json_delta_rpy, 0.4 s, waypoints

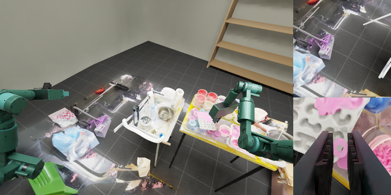R 551 -457 121, 0 1 -100, 33 -94 -1, 11. L 553 476 357, 75 1 -67, 1 -100 0, 80. Base. Camera 57 2 825, 71 0 -70, 1 -100 0

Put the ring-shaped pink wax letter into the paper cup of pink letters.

{"right": {"position": {"x": -29.8, "y": -84.8, "z": -34.8}, "rotation": {"roll": -0.6, "pitch": 0.7, "yaw": -4.8}, "grip": 0.08}, "left": {"position": {"x": 0.6, "y": -0.7, "z": 0.0}, "rotation": {"roll": 0.0, "pitch": 0.1, "yaw": 0.0}}, "base": {"forward": 0.0, "left": 0.0, "turn_left": -0.3}}
